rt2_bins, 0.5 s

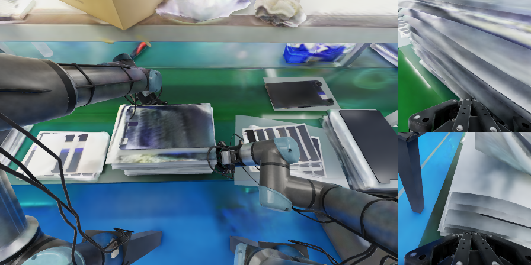R 358 -48 35, 15 64 -75, 93 17 33, 0. L 529 175 34, -51 -53 -68, -72 70 -1, 0. Camera 130 -8 654, 49 2 -87, 6 -100 1

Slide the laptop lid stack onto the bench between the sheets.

0 126 129 128 127 129 126 255 127 128 128 128 128 128 255
